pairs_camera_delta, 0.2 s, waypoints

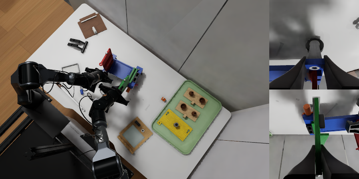R -74 -5 1040, 37 -41 83, -83 -55 10, 8. L -178 -93 1178, 22 -24 94, -89 -45 9, 30. Camera 1191, 0 -22 -98

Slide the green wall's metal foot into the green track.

R: position x=+7 y=+4 z=-1 rotation rx=+0.0 ry=-0.7 rz=-4.9 grip=-8 | L: position x=+2 y=+3 z=-1 rotation rx=-0.2 ry=+0.4 rz=+1.1 grip=-30
